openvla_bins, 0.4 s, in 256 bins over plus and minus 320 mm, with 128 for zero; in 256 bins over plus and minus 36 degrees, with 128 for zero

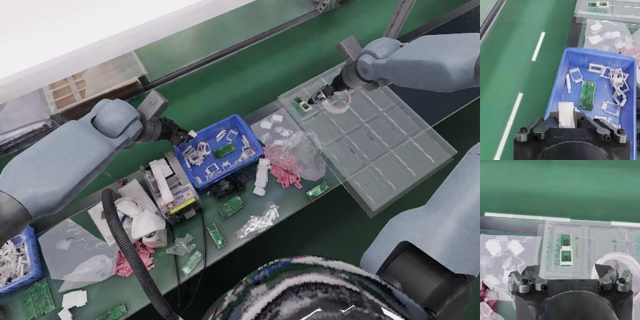R 258 -209 983, -25 10 96, 80 -53 26, 84. L -154 -74 898, 35 2 94, 68 68 -27, 22. Camera 918, 0 -44 -90

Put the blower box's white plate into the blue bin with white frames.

128 128 128 128 128 128 208 159 137 162 129 127 103 0
